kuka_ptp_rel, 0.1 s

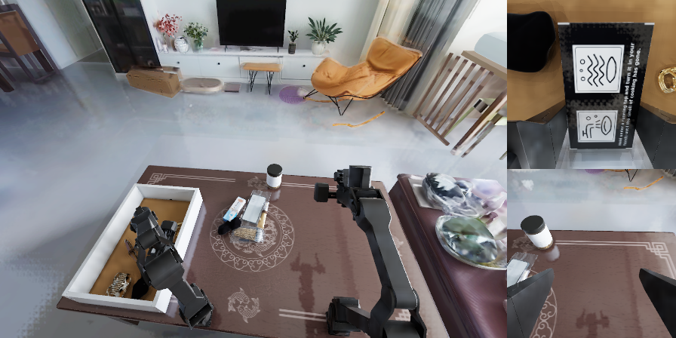R joints 0 70 74 -43 0 1, 357 -231 295, 77 0 -63, -2 -100 -2, 86. L joints 43 95 58 -52 0 -44, 204 419 46, 1 1 -100, 100 -6 1, 53. Camera -128 35 888, 70 5 -72, 5 -100 -1

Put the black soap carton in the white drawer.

L: PTP_REL {A1 0.05, A2 0.59, A3 -0.70, A4 1.06, A5 -0.04, A6 -0.10}
L: GRIP(18.0)
